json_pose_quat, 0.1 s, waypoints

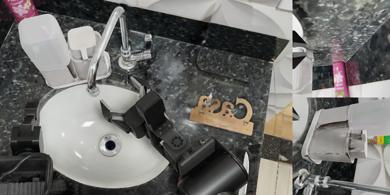R 427 153 40, 55 80 -25, 82 -57 0, 83. L 332 326 43, 85 36 -38, 42 -3 91, 9. Camera 164 13 750, 35 9 -93, 26 -97 0
{"right": {"position": [0.427, 0.153, 0.040], "rotation": [0.286, -0.699, -0.366, -0.544], "gripper": 0.083}, "left": {"position": [0.332, 0.326, 0.043], "rotation": [0.262, 0.523, 0.647, 0.489], "gripper": 0.009}}

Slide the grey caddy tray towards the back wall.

{"right": {"position": [0.433, 0.165, 0.041], "rotation": [0.283, -0.701, -0.367, -0.541]}, "left": {"position": [0.339, 0.328, 0.041], "rotation": [0.270, 0.499, 0.667, 0.483], "gripper": 0.003}}
